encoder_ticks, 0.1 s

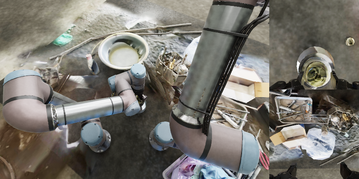R joints -72 -78 -48 -118 83 16, 274 -473 708, 39 -27 -88, 59 81 2, 87. L joints 57 -106 130 -113 -90 -21, 247 -63 146, 0 0 -100, 73 68 0, 55. Camera -183 -49 1037, 48 1 -87, -2 -100 -2
1225,1163,1506,708,2991,2235,87,2698,841,3526,762,1026,1810,55

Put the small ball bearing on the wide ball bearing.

1225,1163,1506,708,2991,2235,87,2728,790,3483,856,1026,1805,55
